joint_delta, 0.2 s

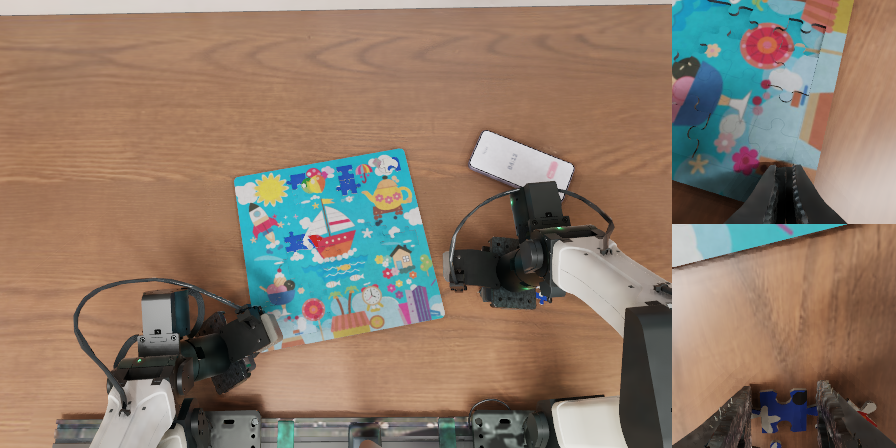R joints 6 91 36 -30 -11 -82, 230 -197 15, 6 19 -98, 100 -5 6, 34. L joints 2 55 4 -21 38 61, 138 157 20, 28 -60 -75, -90 -43 1, 0. Camera 27 30 890, 33 1 -95, 0 -100 -2

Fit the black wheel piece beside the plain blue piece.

R499505503499502503486 L497504491486475499500
